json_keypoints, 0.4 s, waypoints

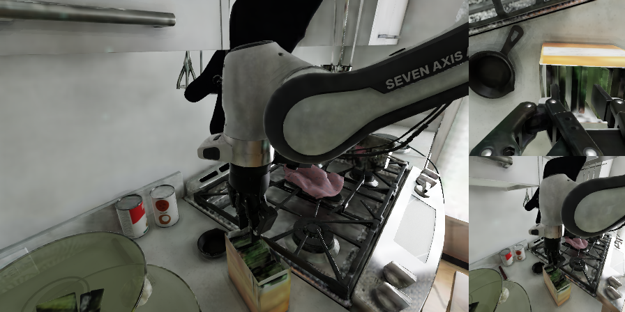R 517 292 159, 0 0 -100, -98 22 0, 39. Camera 274 561 503, 65 -62 -43, -69 -72 -1
{"arm": {"points": [516.6, 292.6, 279.3, 545.9, 285.8, 159.5, 488.1, 298.9, 159.2]}}

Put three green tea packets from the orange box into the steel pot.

{"arm": {"points": [510.3, 298.1, 250.6, 539.1, 291.3, 130.6, 481.5, 304.3, 130.6]}}
